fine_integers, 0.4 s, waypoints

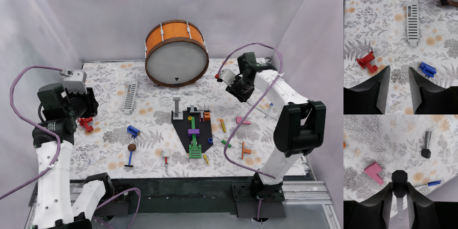R 394 -284 122, 34 3 -94, 79 -55 27, 20. L 276 332 266, 86 -5 -51, -6 -100 -2, 30. Camera -126 23 853, 51 2 -86, 0 -100 -2
39395,-28396,12232,26100,14078,4840,2015,27572,33183,26646,27138,-975,15453,2995

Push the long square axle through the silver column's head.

43380,-23189,15507,24672,13895,8113,0,26159,35438,26213,27839,-152,14397,2978
